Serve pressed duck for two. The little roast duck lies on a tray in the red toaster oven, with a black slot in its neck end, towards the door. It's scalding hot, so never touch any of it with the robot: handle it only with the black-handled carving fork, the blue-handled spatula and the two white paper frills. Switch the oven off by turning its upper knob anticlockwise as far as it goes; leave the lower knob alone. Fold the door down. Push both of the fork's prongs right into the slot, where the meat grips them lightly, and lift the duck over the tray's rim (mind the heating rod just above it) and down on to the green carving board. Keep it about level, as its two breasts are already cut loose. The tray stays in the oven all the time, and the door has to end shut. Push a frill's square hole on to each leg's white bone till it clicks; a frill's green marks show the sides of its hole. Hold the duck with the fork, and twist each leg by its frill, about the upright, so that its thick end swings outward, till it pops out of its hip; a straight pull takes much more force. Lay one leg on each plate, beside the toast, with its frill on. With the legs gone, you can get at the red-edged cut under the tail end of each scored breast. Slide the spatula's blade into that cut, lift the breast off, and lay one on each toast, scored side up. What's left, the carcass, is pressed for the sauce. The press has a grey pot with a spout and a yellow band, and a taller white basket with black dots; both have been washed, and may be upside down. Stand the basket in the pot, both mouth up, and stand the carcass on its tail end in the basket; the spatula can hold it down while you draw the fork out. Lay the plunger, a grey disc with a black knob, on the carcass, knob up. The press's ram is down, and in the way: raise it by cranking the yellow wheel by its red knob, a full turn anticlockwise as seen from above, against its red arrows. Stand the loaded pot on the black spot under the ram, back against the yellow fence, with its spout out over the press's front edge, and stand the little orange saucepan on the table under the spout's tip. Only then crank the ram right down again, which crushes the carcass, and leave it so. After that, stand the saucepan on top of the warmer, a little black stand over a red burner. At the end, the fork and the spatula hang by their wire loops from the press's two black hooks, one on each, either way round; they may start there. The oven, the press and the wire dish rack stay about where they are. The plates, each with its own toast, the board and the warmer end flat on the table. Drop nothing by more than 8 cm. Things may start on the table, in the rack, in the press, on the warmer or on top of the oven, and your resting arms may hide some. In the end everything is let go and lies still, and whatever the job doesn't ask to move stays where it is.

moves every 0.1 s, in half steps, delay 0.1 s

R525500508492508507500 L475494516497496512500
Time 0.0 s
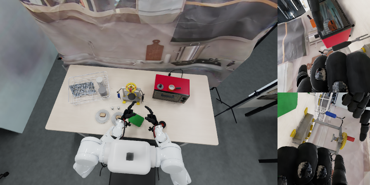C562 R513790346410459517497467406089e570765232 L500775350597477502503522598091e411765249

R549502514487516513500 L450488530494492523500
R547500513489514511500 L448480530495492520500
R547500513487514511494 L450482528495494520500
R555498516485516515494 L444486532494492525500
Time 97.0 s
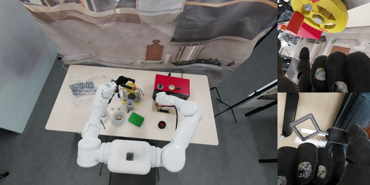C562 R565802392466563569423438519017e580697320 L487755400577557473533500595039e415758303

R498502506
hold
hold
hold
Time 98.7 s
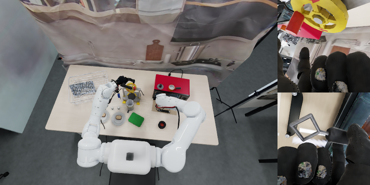C562 R564799389466561572423438517017e583694318 L487755400577557473533500595039e415758303

hold
hold
hold
hold
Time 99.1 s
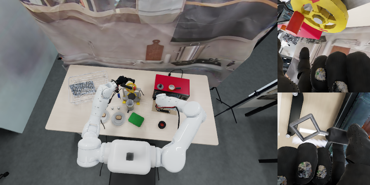C562 R564799389466561572423438517017e583694318 L487755400577557473533500595039e415758303

R497500480 L489496491511506509500
R493500458 L480492479521514518500
R488502441 L476494476528518522500
R485502433 L478500476528518522500
R485502429 L478506476526518522500
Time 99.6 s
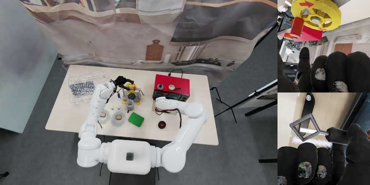C562 R562798380467561572423438517017e586693315 L483754397567570476542490590039e410756303

R485502425 L480508475524518520500
R488500451 L487506485515512513500
R488500449 L487510485515512513500
R488498439 L482516479521514518500
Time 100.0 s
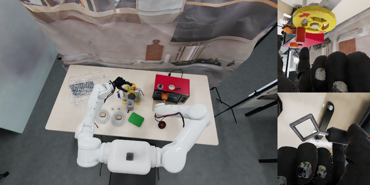C562 R560799369466561572423438517017e589692313 L480755393557580480552484584039e405755302

R488502449e494484500 L487514483515510513500
R488502451e488480505 L489516483515512513500
R488500441 L482524479521516518500
R490502449 L487518483515512513500
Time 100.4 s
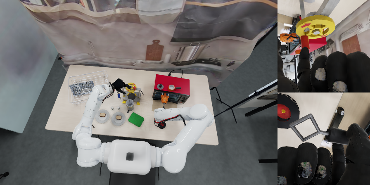C562 R558798359467560572424438517017e590689312 L477758390546588487561480577039e402754300

R483504459498486500490 L487524481517512513500e463482489
R475506460500476500490e481480511 L480532477523516518500e453476483
R471510464498470500490e473476516 L476546472524518524500
R472510480500464500490 L480548471524520522500
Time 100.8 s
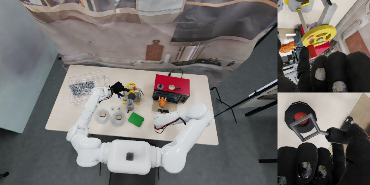C562 R554799349459561568422438508017e589688312 L472764386532595499572476565039e394750296

R475510488500466502490 L480554471526520520500
R475512484498466500490 L478558472526518520500e454466479
R475510486498466500490 L480562469524518520500e453462483
R475510486498466500490 L478568470524520524500
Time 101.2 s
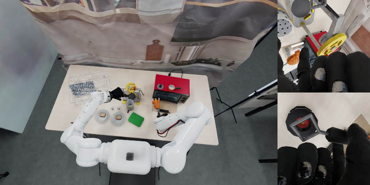C562 R548801347442560556423437488017e586686314 L467774381518597515583477550039e388747291

R485506491498480500490 L490542479513512513500
R485508491498480500490 L491542481511510511500
R479508491500472502490 L485554481519514517500
R485508491500480500490 L486552479513512513500
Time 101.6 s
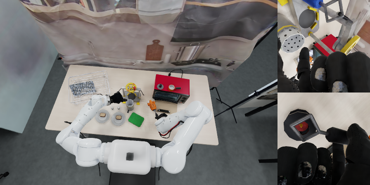C562 R544802345433560544427437474017e584685315 L464784378508596527590482539039e383743289

R487508491498482500490 L487552481513512511500
R479508491500474500490 L483560483519512515500
R485508493500478500490 L484560479513510515500
R486508495498480500490 L486560479513512513500
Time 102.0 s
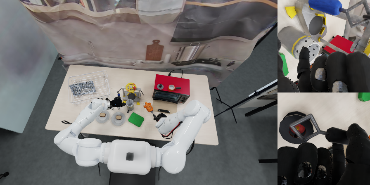C562 R541804343426559532432436462017e582684316 L460795375501592538595487529039e381742286

R484508495500476500490 L485566481517514515500
R486506499502478500490 L482568479513512515500
R488506497500480500490 L484566479513510513500
R486508497500478500490 L483568481517510515500
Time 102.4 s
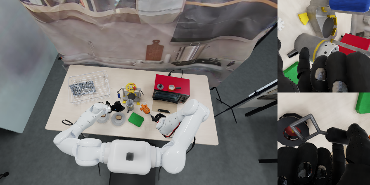C562 R537805341422559520440436452017e580683317 L457807372496587549598494519039e381742285

R486508499500476500490 L484574477515512515500
R482508497500472500490 L495544484507508508500
R480510495500468500490 L499516492
R478510496502466500490
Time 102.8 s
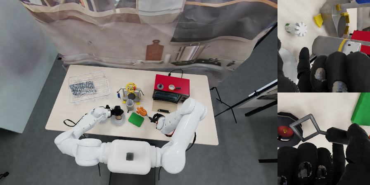C562 R532806340419558504451435442017e577683319 L455818368492582557599501513039e382744284

R478512496502466500490e487506509
R477512494500466500490e489506509
R477512494500468500490
R482522495500472500490
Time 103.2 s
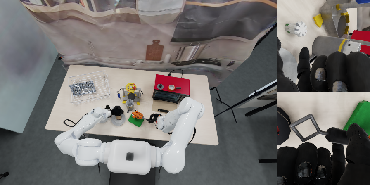C562 R527808338420557484467435431017e574684321 L455818368492582557599500513039e382744284

R486530497500478500490
R492526499500484498490
R496522500500492498490
R500520502
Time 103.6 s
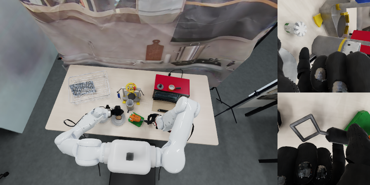C562 R524812337423558473477435427017e570687323 L455818369492582557599500513039e382744284

R500520502
R498516504
R498516504
R498516504
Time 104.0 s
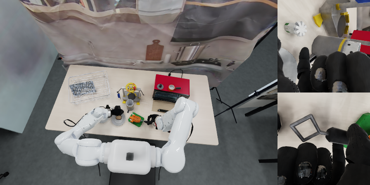C562 R524816336423558472477435427017e570690324 L455818369493582557599500513039e382744284

R498514504
R498508504
R498502504
R498500504
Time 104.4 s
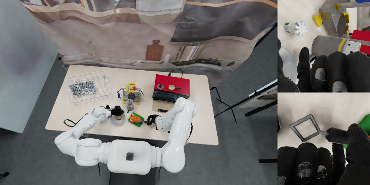C562 R524818336423558472477435427017e569692325 L455818368493582557599500513039e382744284

R498500504
R498500504
R498500504
R500500504
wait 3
R502506502
R502512502498502502490
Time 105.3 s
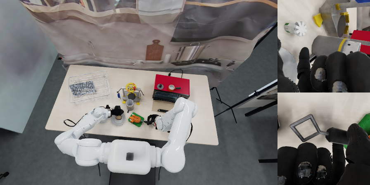C562 R524818337423558472478435427017e569692325 L455818368493582557599500513039e382744284

R502514500
R502512498
R500510498
R500510498
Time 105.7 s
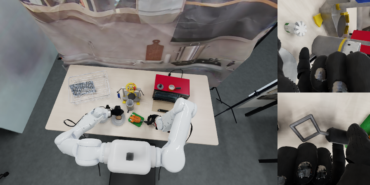C562 R524820337422557473478435427017e569694325 L455818368493582557599500513039e382744284

R500510500
R502510500
R500500500
R500500500
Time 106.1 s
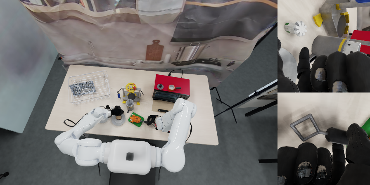C562 R524821337422557473478435427017e569696325 L455818368493582557599500513039e382744284

hold
hold
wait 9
L497506508502512498500
L491510517502524498500
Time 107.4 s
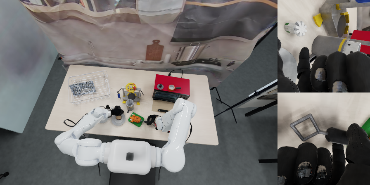C562 R524821338422557473478435427017e569696325 L455818368494582557599500511039e382744284

L486518525500520500500
L488522529502516500500
L494524523500510500500
L493524519
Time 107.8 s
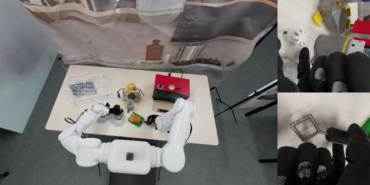C562 R524821338422557473478435427017e569696325 L454821372503581558600498497039e385745290

L499514510500498500460
L498506502500498500460
L498502500500500500488
L498502500500500500488
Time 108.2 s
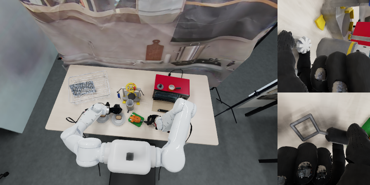C562 R524821338422557473478435427017e569696325 L453823374504581558600498496015e388747292

L498502500500500502488
L498486500
L498472500
L498462500
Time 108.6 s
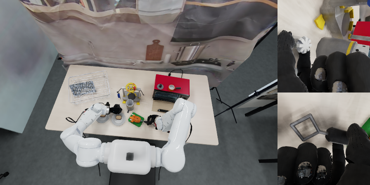C562 R524821338422557473478435427017e569696325 L453822374503582558600499496015e387746292

L500460502
L500460502
L498460502
L498474502
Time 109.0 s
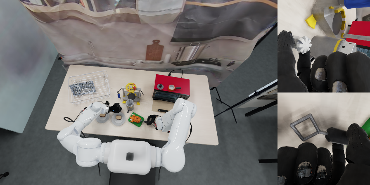C562 R524821338422557473478435427017e569696325 L454815374503582558600499496015e384743291

L498490502
hold
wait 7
L509496489492486495490
L517492479485474489490
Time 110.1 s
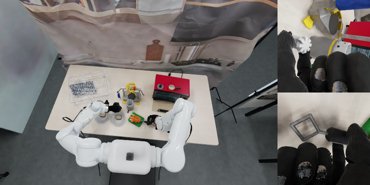C562 R524821338422557473478435427017e569696325 L453812374502582557600498498015e383742290

L524492470483472487490
L522492470483472489490
L522490470483472489490
L524490470483472487490
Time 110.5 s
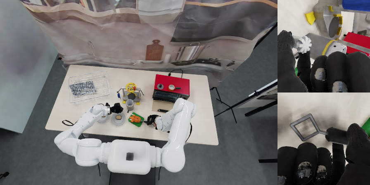C562 R524821338422557473478435427017e569696325 L457811369498588547597491521015e381743284

L524490470483472487490
L524490472483472487490
L526490472483470487490
L526490472481470487490
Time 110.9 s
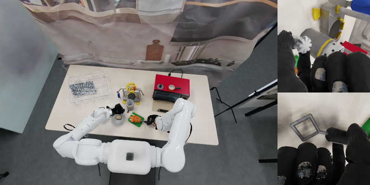C562 R524821338422557473478435427017e569696325 L461809364497594534589487543015e381745278

L526490470481472487490
L526488472483472487490
L526488472485470487490
L526488472485470487490
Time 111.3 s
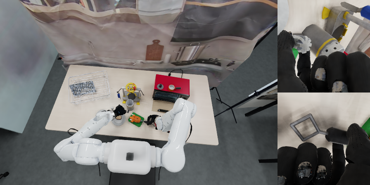C562 R524821338422557473478435427017e569696325 L465807359499598521576487563015e383748272

L526490472483472487490
L524488474483470487490
L524488474483470487490
L526488472483470487490
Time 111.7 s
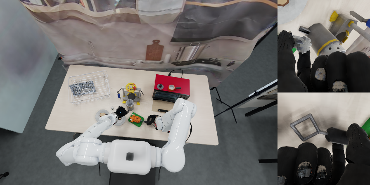C562 R524821338422557473478435427017e569696325 L470806353504600509559491580015e386752265

L526488474483470487490
L526488474483470485490
L526490474483472487490
L524494476487476489490
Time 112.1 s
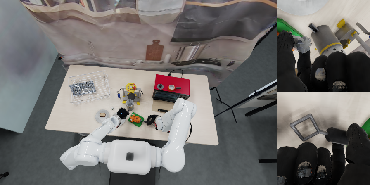C562 R524821338422557473478435427017e569696325 L474804348512599498540498592015e391756260

L521496482491482491490
L517504489494492494490
L516508495
L514512495
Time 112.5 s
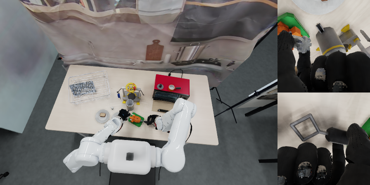C562 R524821337422557473478435427017e569696325 L477803345517598493530501595015e396759257

L512512495
L514510497
L512508499500498500490
L508504499
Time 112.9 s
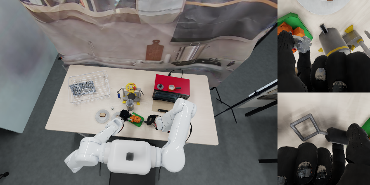C562 R524821337422557473478435427017e569696325 L479806344517598493530502595015e397760256

L504502500
hold
hold
L500504502504504498490
L500504504508506497490
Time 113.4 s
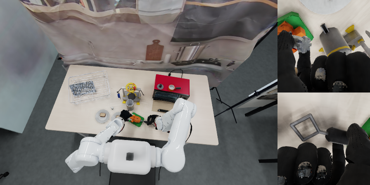C562 R524821337422557473478435427017e569696325 L480806344518598493530501595015e398760256

L498508502506506500490
L500508502506506500490
L504510500504504500490
L506512498
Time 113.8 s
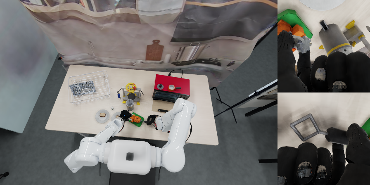C562 R524821337422557473478435427017e569696325 L481807345519598497534496594015e397759256

L508510497
L510508497
L510508497
L510508497
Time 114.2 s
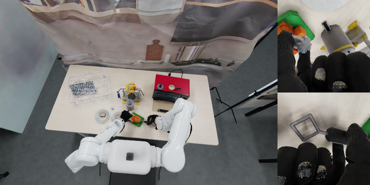C562 R524821337422557473478435427017e569696325 L482809344518598497534496594015e398760256

L508506499
L508506497
L510508497
L510510497
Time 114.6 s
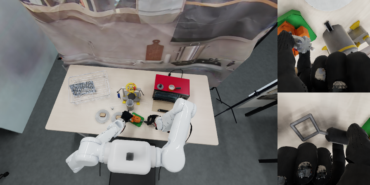C562 R524821337422557473478435427017e569696325 L483810344518598498534496594015e399761256

L510510497
L510510495
L500500500
L500500500500500500490
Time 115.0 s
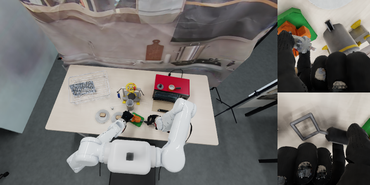C562 R524821337422557473478435428017e569696325 L484811345519598499533495594015e400761256

hold
hold
hold
hold
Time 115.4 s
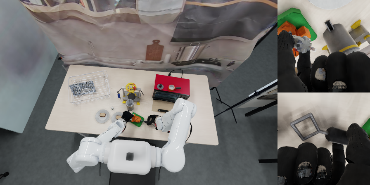C562 R524821337422557473478435428017e569696325 L484811345518598499533495594015e400761256

L504504498
L506506498
L506506496
L500500500
L500500500500500500490
